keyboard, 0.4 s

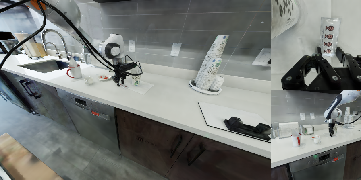R -109 346 635, 3 100 4, -63 5 -77, 41. Camera 359, 2 53 85, 100 -4 0

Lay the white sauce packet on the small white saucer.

> a4 r25 w2 x40
